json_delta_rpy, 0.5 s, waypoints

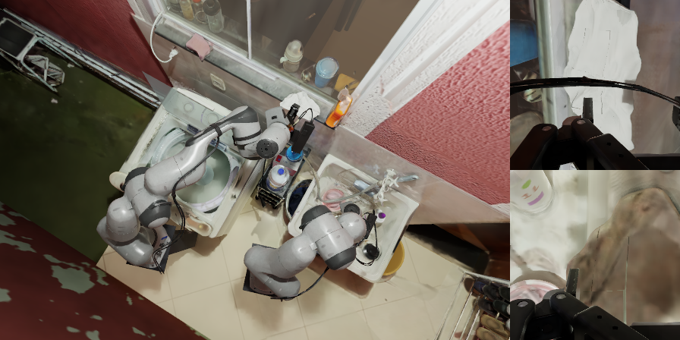R 272 -707 292, -13 -32 -94, -95 30 4, 87. L 633 -260 761, 67 -21 -71, -68 22 -70, 64. Camera 162 -201 1899, 19 4 -98, 21 -98 0

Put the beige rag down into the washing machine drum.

{"right": {"position": {"x": -0.1, "y": 0.2, "z": 0.2}}, "left": {"position": {"x": 0.3, "y": -6.0, "z": 0.3}, "rotation": {"roll": -0.3, "pitch": -0.3, "yaw": 0.0}, "grip": 0.73}}
